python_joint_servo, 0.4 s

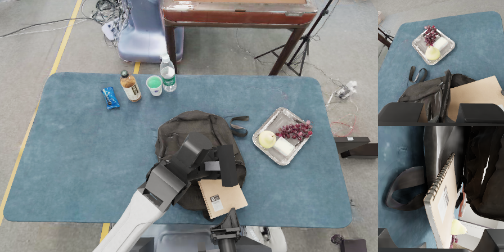R joints 75 54 3 1 62 -47, 192 -175 62, 93 5 -36, 36 7 93, 40. L joints -39 106 112 -51 23 41, 342 -86 265, 26 -72 -65, -96 -10 -27, 8. Camera 206 -7 878, 38 -1 -92, -2 -100 0
right.servo_j([1.301, 0.951, 0.056, 0.021, 1.086, -0.812])
right.gripper.move(0.040)
left.servo_j([-0.687, 1.849, 1.959, -0.890, 0.400, 0.723])
left.gripper.move(0.008)

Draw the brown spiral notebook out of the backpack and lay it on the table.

right.servo_j([1.301, 0.938, 0.076, 0.007, 1.090, -0.790])
right.gripper.move(0.038)
left.gripper.move(0.003)
